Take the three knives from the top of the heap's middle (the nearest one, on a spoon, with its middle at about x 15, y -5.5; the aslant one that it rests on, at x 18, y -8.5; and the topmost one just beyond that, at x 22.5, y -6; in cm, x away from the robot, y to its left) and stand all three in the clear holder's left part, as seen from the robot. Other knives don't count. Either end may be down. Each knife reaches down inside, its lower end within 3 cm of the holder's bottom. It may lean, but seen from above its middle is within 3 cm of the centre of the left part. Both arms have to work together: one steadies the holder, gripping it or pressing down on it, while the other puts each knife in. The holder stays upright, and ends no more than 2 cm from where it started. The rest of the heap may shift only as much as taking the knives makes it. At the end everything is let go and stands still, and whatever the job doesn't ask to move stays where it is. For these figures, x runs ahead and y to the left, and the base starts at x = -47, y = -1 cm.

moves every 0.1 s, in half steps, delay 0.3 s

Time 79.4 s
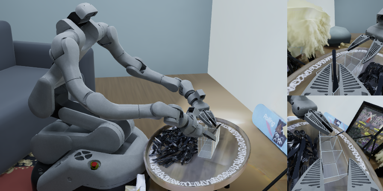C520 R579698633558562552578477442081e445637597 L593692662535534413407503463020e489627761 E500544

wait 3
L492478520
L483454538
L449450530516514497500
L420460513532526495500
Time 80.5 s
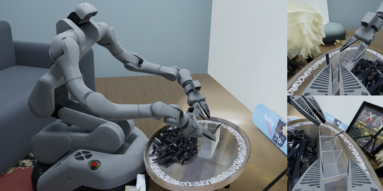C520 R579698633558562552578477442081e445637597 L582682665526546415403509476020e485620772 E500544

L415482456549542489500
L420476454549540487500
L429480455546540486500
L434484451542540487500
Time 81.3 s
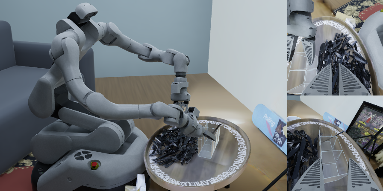C520 R579698634558562552578477442081e445637597 L542687651495593464412512545021e508601757 E500544

L492522471528526490507
L493512473519520493505
L491508486510512499500
L493500492e501484478
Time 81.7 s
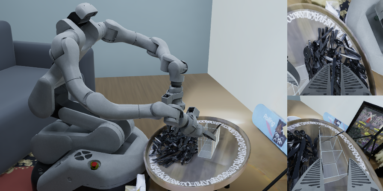C520 R579698633558562552578477442081e445637597 L535696647495600493426501567030e520589733 E500544

L494500500
hold
L496502501
L494504502
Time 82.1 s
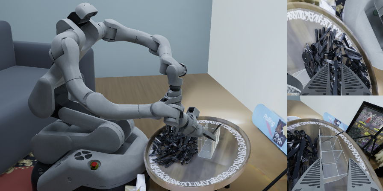C520 R579698633558562552578477442081e445637597 L534697644497600499431498572033e521584723 E500544

L496504501
hold
hold
hold
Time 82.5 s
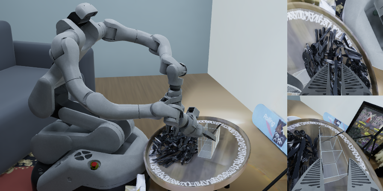C520 R579698633558562552578477442081e445637597 L534697645497600499431498572033e521583722 E500544

hold
L498518501500500500495
L496534501499500498495
L492538503502500499495
L496524501e501484485
L502518499499500498495e503474484
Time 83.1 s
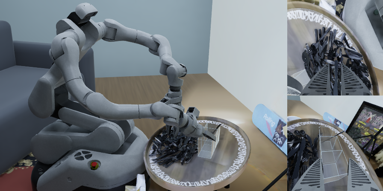C520 R579698633558562552578477442081e445637597 L534699644497600499431498572030e521584722 E500544

L511508496499500496495
L506510498
L500512500
L498512501e500482489
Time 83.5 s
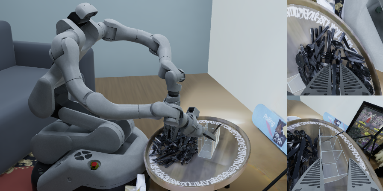C520 R579698633558562552578477442081e445637597 L533705645497600500431498572024e521583720 E500544

L498512501e502476487
L511502494
L505506496
L500508500
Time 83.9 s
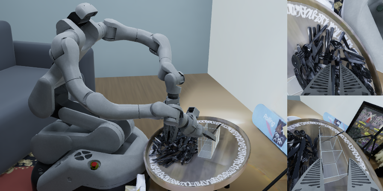C520 R579698633558562552578477442081e445637597 L532708645497600500431497572022e521582718 E500544

L498506501e500490494
L498504501e501488496
L505496496
hold
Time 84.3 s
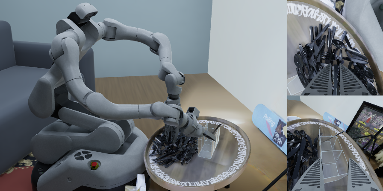C520 R579698633558562552578477442081e445637597 L533709645497600500431498572022e521581717 E500544

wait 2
L500500500500500500495
L500500500500500500495
L500500500500500500495
L500500500500500500495
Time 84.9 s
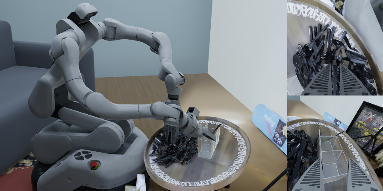C520 R579698633558562552578477442081e445637597 L533709645497600500431498572021e521580716 E500544

L500500500500500500495
L500500500500500500495
L500500500500500500496
hold
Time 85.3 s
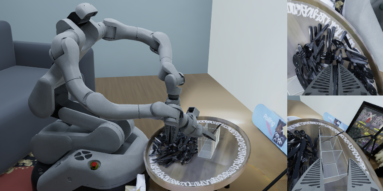C520 R579698633558562552578477442081e445637597 L533709645497600500431498572013e521580716 E500544

hold
hold
L500486500
L500472500
L498462501
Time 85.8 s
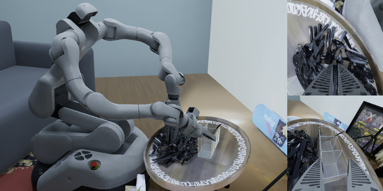C520 R579698633558562552578477442081e445637597 L533709645497600500431498572012e521579716 E500544

L500458500
L502472499e501470502
L502488499e499480498
L504496499
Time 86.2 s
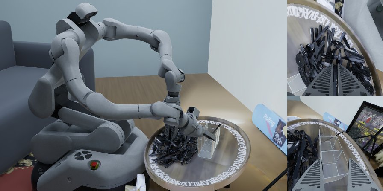C520 R579698633558562552578477442081e445637597 L533704645497600500431498573012e521577717 E500544

hold
hold
hold
L504468501492494501495
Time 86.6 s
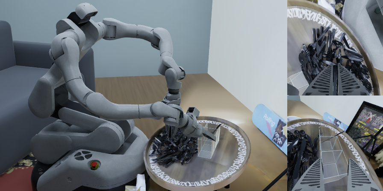C520 R579698633558562552578477442081e445637597 L533701645497600500431498572012e521573718 E500544

L509438501486488503509
L524404502482480502500
L527388503478476503500
L536382506473474503500
L542386511473472503500
L562400512468464507500e472482603
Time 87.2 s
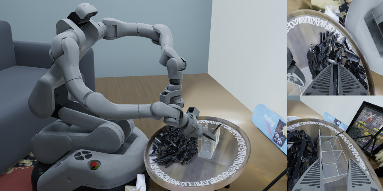C520 R579698633558562552578477442081e445637597 L534687644495599489425504566012e521568728 E500544

L581414512462460507500
L597442517460458508500
L600468518459458510500
L607484520459456510500
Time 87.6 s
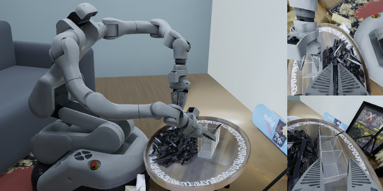C520 R579698633558562552578477442081e445637597 L544664644496594466412513546012e518564748 E500544

L607490522459456510500
L607492522459456510500
L607492522461458509500e474552535
L607490520461458509500e479554524
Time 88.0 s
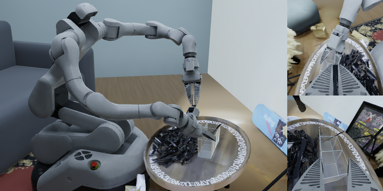C520 R579698633558562552578477442081e445637597 L564655644505579439402516514012e511569763 E500544

L598506521460458512500
L585528525465464510500
L574546529471470508500
L535572528485482505500
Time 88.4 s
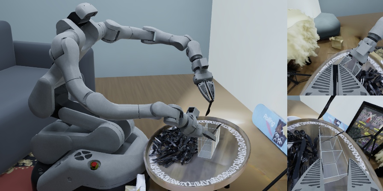C520 R579698633558562552578477442080e445637597 L587650646522558422402509480012e507578770 E500544

L504586524496494501500
L491594522
L490596525
L490580520e494546489
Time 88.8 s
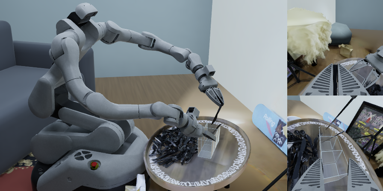C520 R579698633558562552578477442080e445637597 L599659652534546418407500462012e505587770 E500544

L491564516e493540492
L493540509501500502514
L495518504500500500512
L501502502500500500507
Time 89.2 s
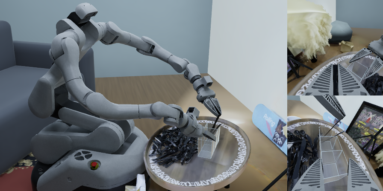C520 R579698633558562552578477442080e445637597 L597675656534546418407501462012e505595768 E500544

hold
hold
L503498501
hold
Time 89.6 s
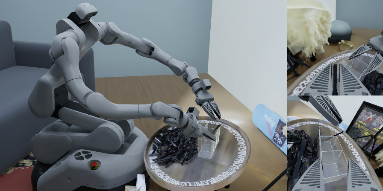C520 R579698633558562552578477442080e445637597 L596679656533546418407500462022e504597767 E500544

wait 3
L493476517
L486452532
L474454547517508500500
L462468556536518500500
L465488546548524498500
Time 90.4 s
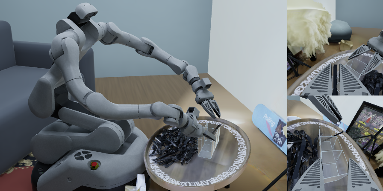C520 R579698633558562552578477442080e445637597 L595675658533546418407500463022e503594769 E500544

L467512533554526498500
L465518521555528500500
L464514513555530500500
L465516508555530500500e547484435
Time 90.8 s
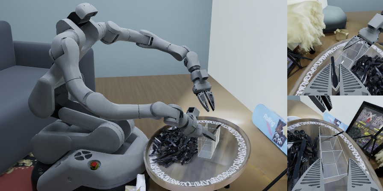C520 R579698633558562552578477442080e445637597 L588673668523568430403509477022e503583773 E500544

L467516503553528501500e550484423
L459528497552528503500
L467524497551528499500
L471526491548528498506
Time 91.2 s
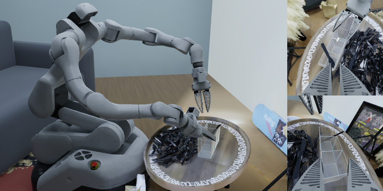C520 R579698633558562552578477442080e445637597 L581679674511591461401513502022e511578763 E500544

L470532487547526501506
L471542478547526501508e521474347
L470548470546526499506e505484331
L480532467534522499506
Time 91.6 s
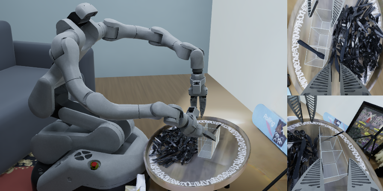C520 R579698633558562552578477442080e445637597 L573687676506600496404507525025e519575741 E500544

L484526472525516500500
L491516486515508499500
L491510493e494494477
L497506503e498492494
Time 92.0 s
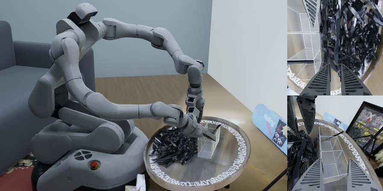C520 R579698633558562552578477442080e445637597 L568696673507597524408497540032e521573714 E500544

hold
hold
L496502501
hold
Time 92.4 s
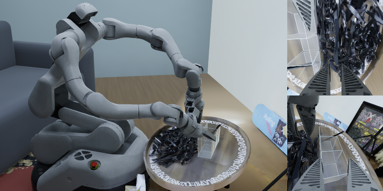C520 R579698633558562552578477442080e445637597 L567698672508596528409496542033e519574707 E500544

hold
L497518503505502502495
L498532505510502505495
L495534504510502505495
L498520501505502502500
L499516503504500501500e485498463
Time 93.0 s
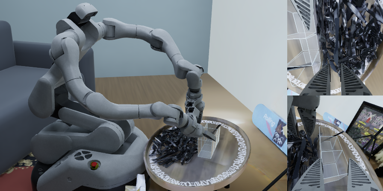C520 R579698633558562552578477442080e445637597 L568699672507595529410494542030e519575705 E500544

L499518504e482496460
L509506490502502499500
L505506496
L498510501
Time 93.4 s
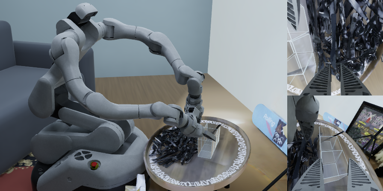C520 R579698633558562552578477442080e445637597 L566705674505594534410490542027e516578697 E500544

L497512503
L497512503e488500479
L499514503e488498477
L507500491
